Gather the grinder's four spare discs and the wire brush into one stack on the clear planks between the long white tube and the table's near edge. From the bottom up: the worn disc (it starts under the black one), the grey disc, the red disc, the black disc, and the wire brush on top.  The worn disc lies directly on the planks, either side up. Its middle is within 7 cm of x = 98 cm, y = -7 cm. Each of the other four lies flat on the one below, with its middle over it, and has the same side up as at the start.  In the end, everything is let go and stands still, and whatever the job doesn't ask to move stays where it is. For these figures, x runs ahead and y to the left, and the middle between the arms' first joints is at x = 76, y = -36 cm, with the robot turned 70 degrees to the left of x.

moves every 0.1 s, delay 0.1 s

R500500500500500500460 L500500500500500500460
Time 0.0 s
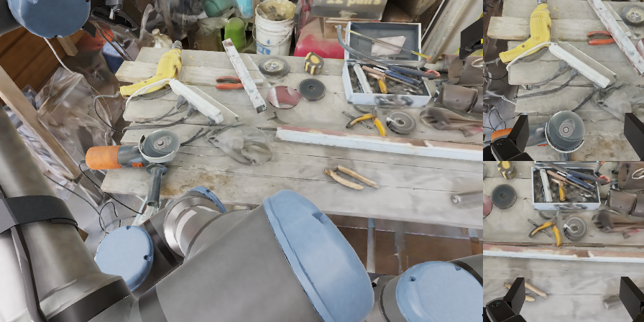C557 R602591361507588546599499488087 L431588386505587549599500489088

R500500500500500500460 L500500500500500500460
R500500500500500500460 L500500500500500500460
R500500500500500500468 L500500500500500500468
R500500500500500500483 L500500500500500500483
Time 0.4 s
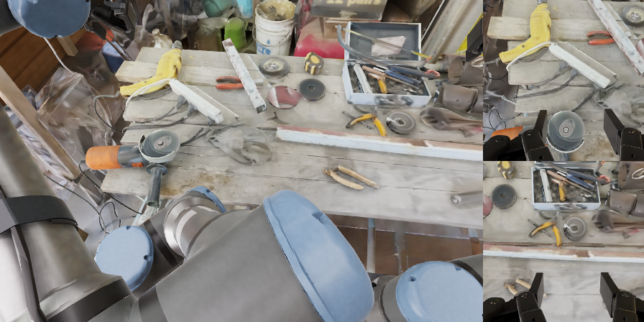C557 R602591361507588546599499488051 L431588386505587549599500489051

R500500500500500500492 L500500500500500500493
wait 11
L500500502
L501499508499502499500
L503497517498504498500
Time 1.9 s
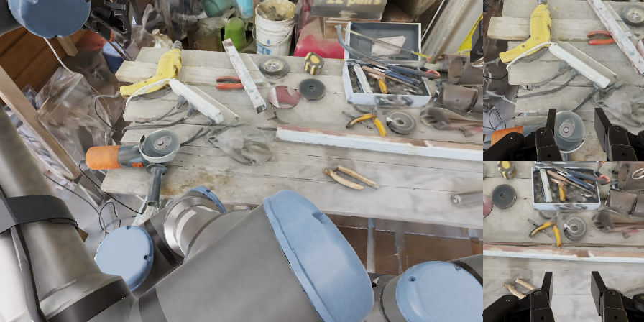C557 R602591361507588546599499488039 L431588386506587549599500489038

L505496528496506497500
L509498538495507496500
L513502549493509495500
L519506557493510495500
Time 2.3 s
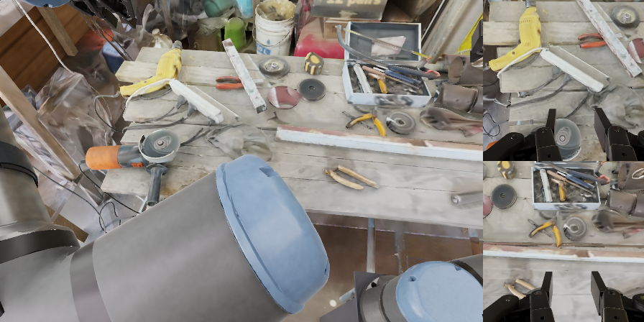C557 R602591361507588546599499488039 L433587396512589544598495481038

L526512566492512495500
L535521572491512495500
L544531577489514495500
L556542578488514496500
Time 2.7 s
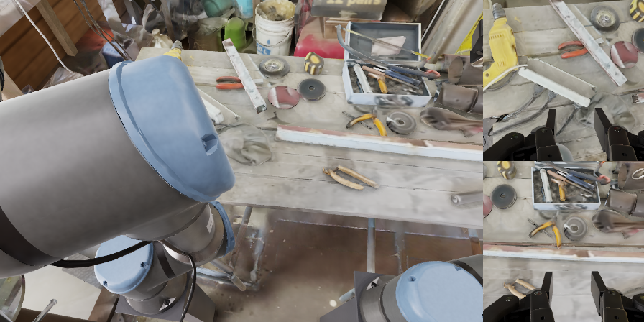C557 R602591361507588546599499488039 L443592420524592532594486468038

L567553577488514497500
L579564573488514498500
L588574566488514498500
L596584556488515499500
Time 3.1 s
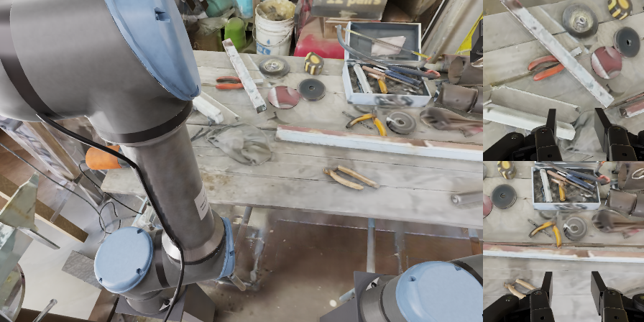C557 R602591361507588546599499488039 L468611448532594513586477455038

L600590543488514500500
L602593531489513501500
L599593519489512501500
L594591507490511501500
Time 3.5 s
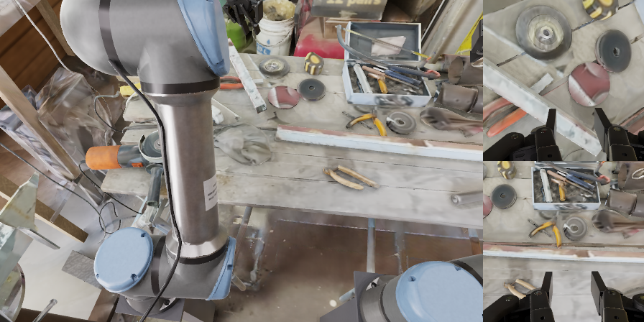C557 R602591361507588546599499488039 L504643463532594493577470444038

L585585498491510502500
L574576491493509502500
L559563490495507502500
L543549489496505501500
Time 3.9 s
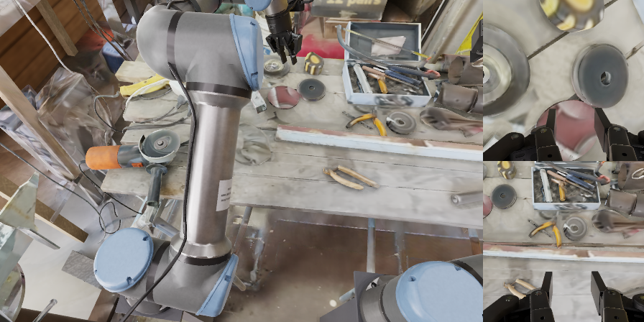C557 R602591361507588546599499488039 L534673462528594480571465439038

L526530493497503501500
L512513496
L504504499
hold
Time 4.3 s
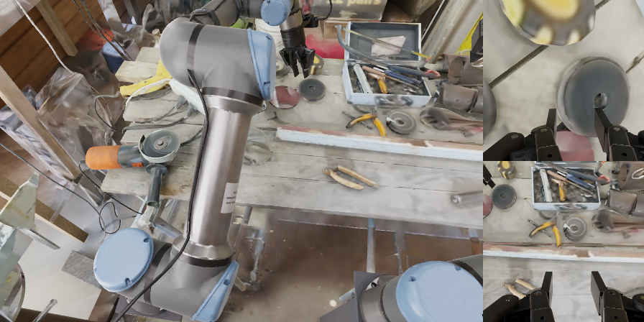C557 R602591361507588546599499488039 L543683460527593476569464437038

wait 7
R498501504
R494504515499502502500
R486510533498504505500
R479517550497506508500
R473526564497508510500
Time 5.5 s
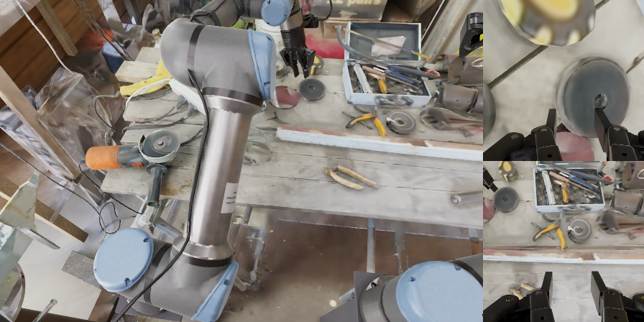C557 R599594368505589545599502485039 L543683460527593475569464437038

R469536574496509512500
R465547582495511514500
R462559586494511514500
R461572587493513515500
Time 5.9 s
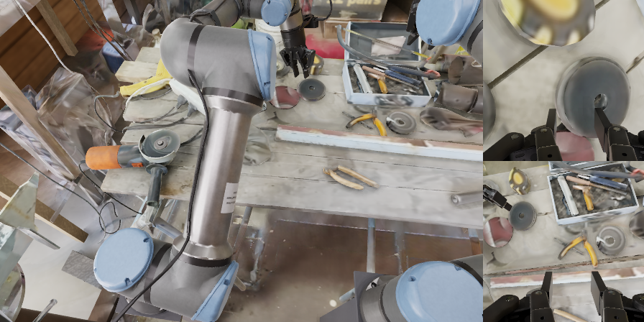C557 R587607395496592540595516473039 L543683460527593475569464437038

R462583583492513514500
R463591576492513515500
R466596566492513513500
R468597556492513513500
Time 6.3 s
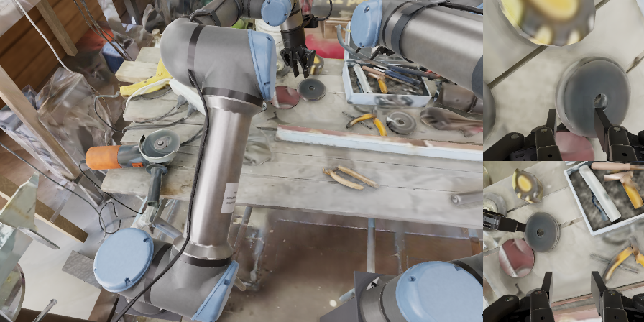C557 R574638424485593533585529456039 L543683460527593475569464437038

R472594545492512511500
R476587534492510510500
R482575524494508508500
R487557516495506506500
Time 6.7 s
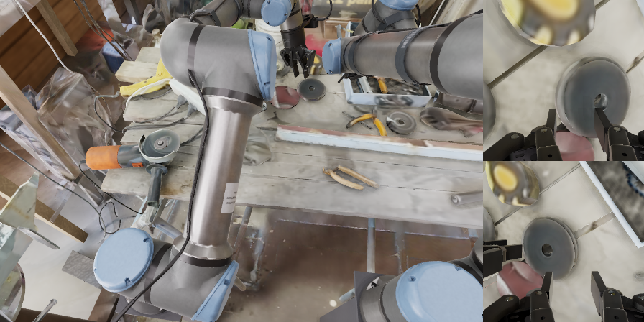C557 R564671440477594526573535442039 L543683460527593475569464437038

R493536509497504504500
R497516504498502502500
R499504501
hold
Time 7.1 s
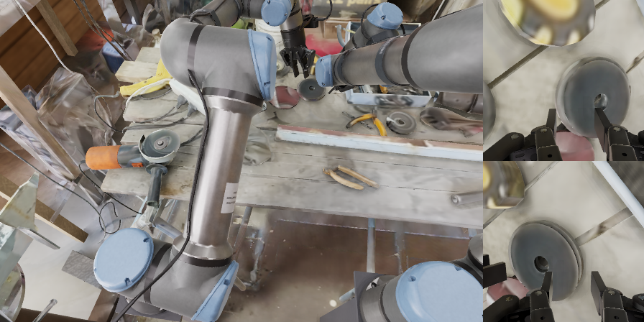C557 R561683443473593524569536437039 L543683460527593475569464437038

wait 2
R499504501 L501503500
R499507503 L501505500
R498509504 L502507500
R498508504 L501507500
R497507502 L501507500
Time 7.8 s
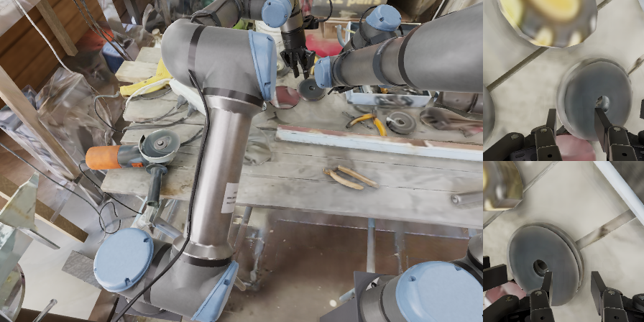C557 R561685444473593524569536437039 L543684460527593475569464437038

R497506502 L501506500
R497506502 L501505500
R498506502 L501505500
R499505502 L501504500
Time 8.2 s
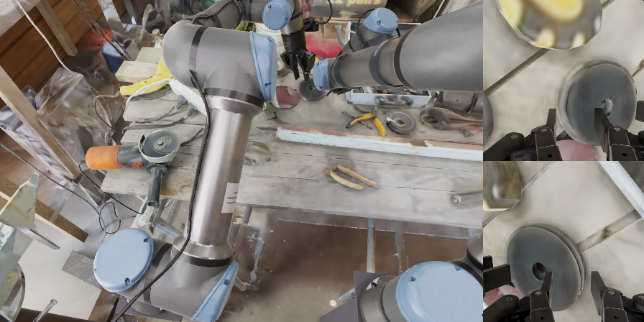C557 R560687445473593524569536437039 L544686460526593475569464437038

R499504502 L501504499
R499504502 L501504499
R499504501 L501504499
R499503501 L501504499
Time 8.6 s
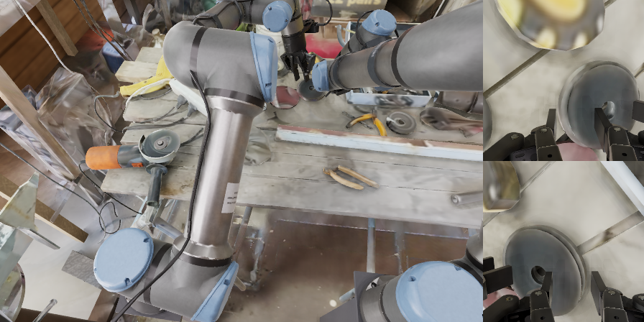C557 R560689445473593524569536437039 L544688460526593475569464437038

R498503501 L501504499
R499503501 L501504499
R499503501 L501503499
R499503501 L501503499
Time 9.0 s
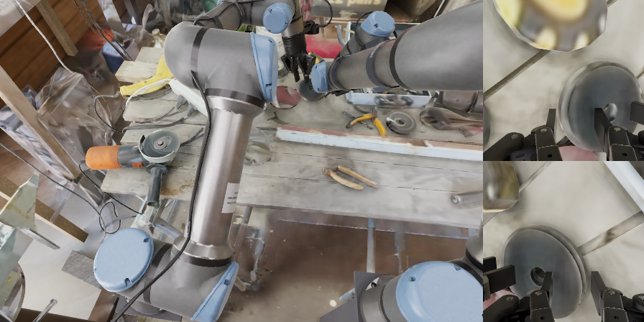C557 R559690445473593524569536437039 L544689460526593475569464437038

R499503501 L501503499
R499502500 L500503499
R499502500 L500503499
R499503500 L500503499
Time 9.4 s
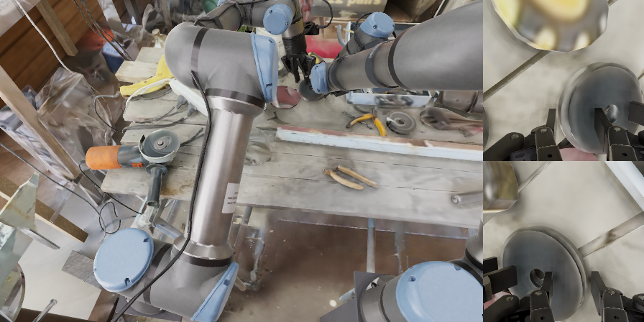C557 R559691446473593524569536437039 L544690459526593475569464437038

R499503500 L500502500
R500503500 L500503499
R500503500 L500503500
R500503500 L500503500
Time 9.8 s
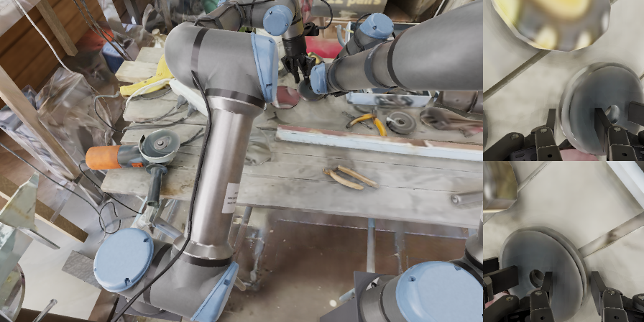C557 R559691446473593524569536437039 L544690459526593475569464437038

R500502500 L501502500
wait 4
R500501499
R500502499
hold
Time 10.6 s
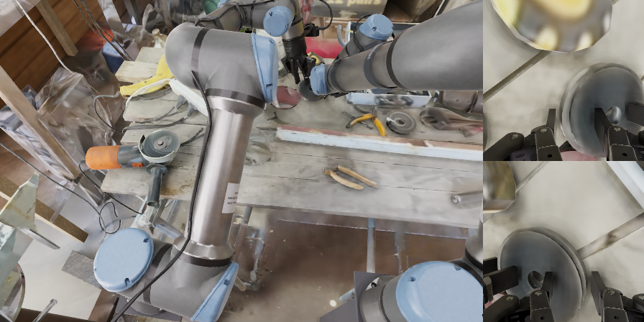C557 R559692446473593524569536437039 L545691459526593476569464437038

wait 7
R500499499 L500499499
R500497499 L500497499
R498498500 L501498498
R497498502 L502498498
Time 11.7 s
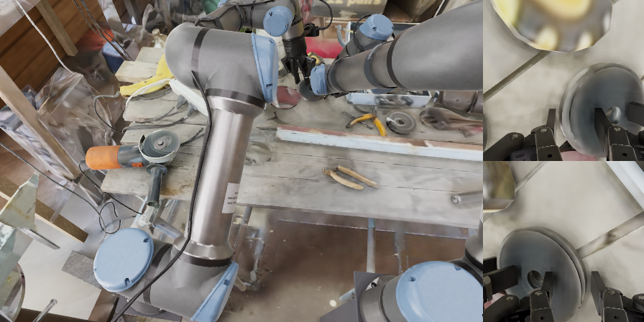C557 R559692445473593524569536437039 L545691459526593475569464437038

R497498504 L503498498
R498499503 L503498497
R498499502 L502498498
R497499502 L502498498
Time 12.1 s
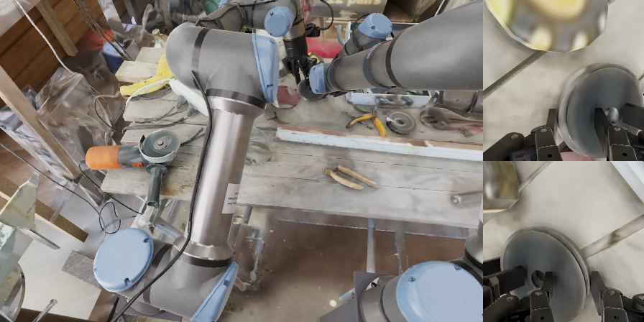C557 R559692446473593524569536437039 L545691459526593475569464437039

R497499502 L502497498
R497498503 L502497497
R497498502 L502497497
R497497502 L502496497
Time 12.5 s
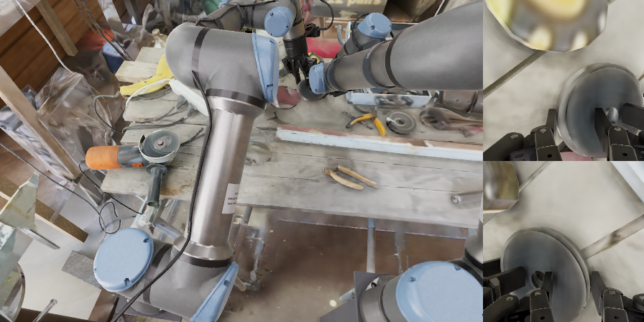C557 R558692446474594523569535437039 L545691459526593476569464437039

R497495502 L503494498
R497494502 L503493498
R497490502 L503490498
R497487502 L503488498
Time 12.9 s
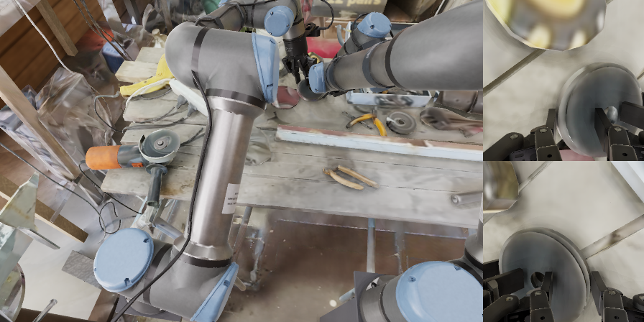C557 R558691446474594523569535436039 L545690458526593475569464437039

R497488503 L503489498
R497492503 L503493498
R497495503 L503496499
R497495503 L503496498
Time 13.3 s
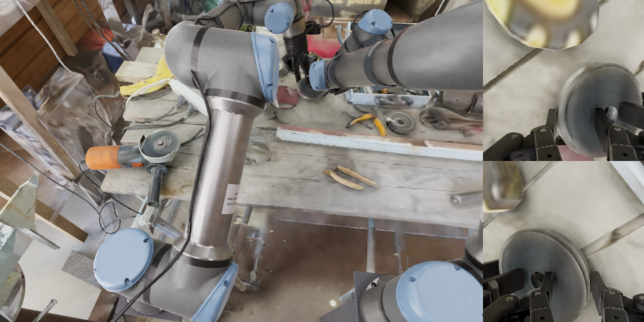C557 R558689446474594523569535436039 L545688458526593475569464437039

R497495503 L503496498
R497495502 L503497498
R497495502 L503497498
R497495502 L503497498
R496493499 L502494495
R496490495 L501492491
R495487490 L500489486
R495486488 L500487485
R494483484 L499483480
R493481480 L498481477
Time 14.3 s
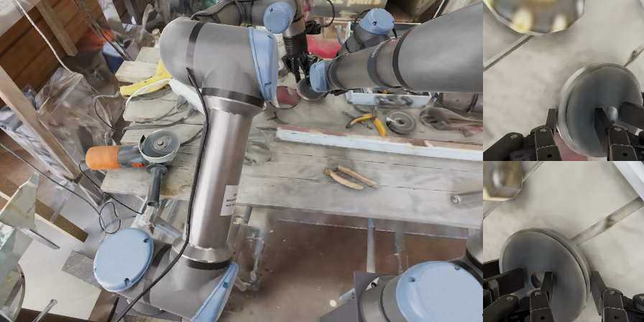C557 R557686442474594523569535436039 L544685454526593475569464437039

R492479477 L497479474
R492479477 L498480474
R493483481 L498484477
R494489484 L499489480
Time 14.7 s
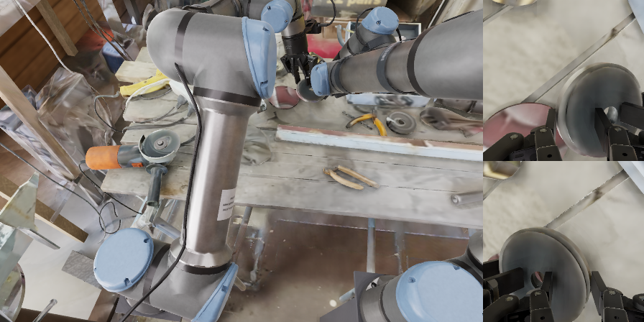C557 R556681434474594523569535436039 L542679446526593475569464437039

R494492486 L499493482
R495493487 L499493483
R495494487501499500500 L499494483500499499500
R495495487 L499496483
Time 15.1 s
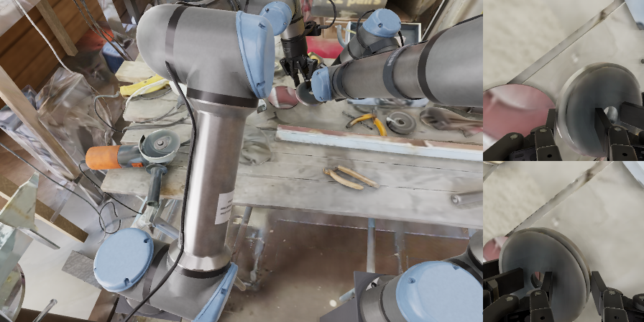C557 R554679428474594523569535437039 L541677440526593475569464437039

R495496486501498500500 L499497482500498500500
R494496486 L499497483
R494496487 L499497483
R494496486501499501500 L499497483
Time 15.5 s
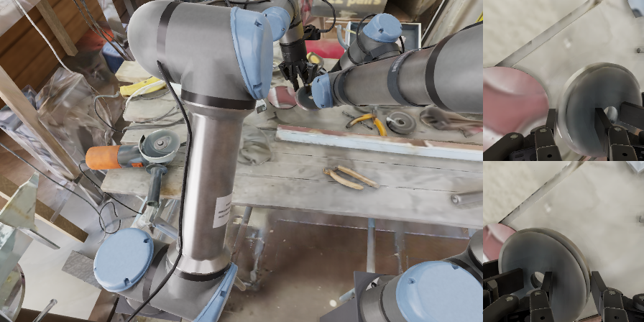C557 R553679422474594523570534438039 L540677434526593476571464439039

R495496486 L498497482501499499500
R495496488 L499497484
R495496488501498501500 L499496484
R495496488 L499497484
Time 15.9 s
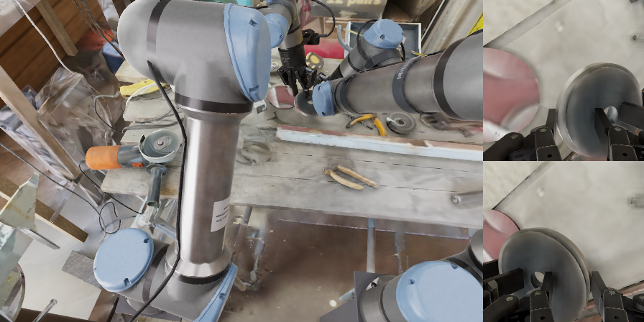C557 R552679417473594522571535438039 L539677429527594477571465439039

R494496486 L498497482500499500500
R494496486 L498497482
R494496486501499500500 L498497482500498500500
R495496486 L499497482
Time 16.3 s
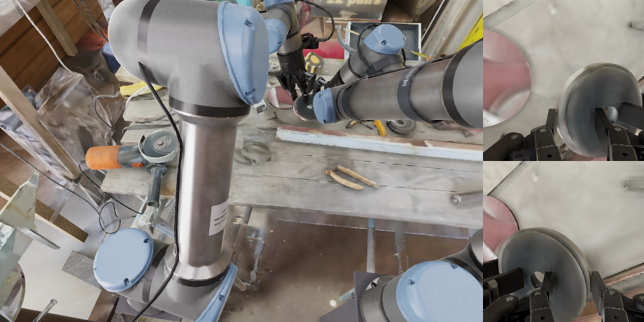C557 R551679411473594522571535439039 L537677423527594477572465440039

R495496486 L499497483
R495496488501499501500 L499497485
R495497488 L499497484500499499500
R495497488501498501500 L499497484
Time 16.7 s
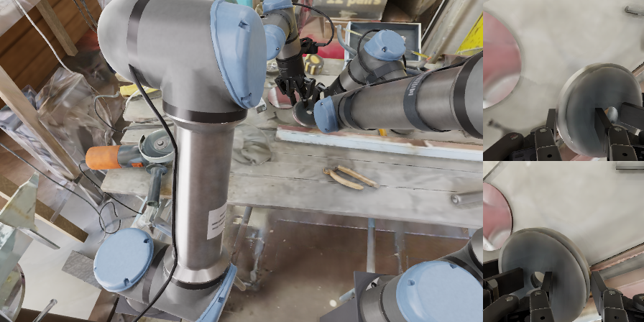C557 R550678406473594522572535440039 L536677418527594477573465441039

R494497486 L498497482
R494496486 L498497482
R494496485 L498497482500499499500
R495496486501499500500 L499497482
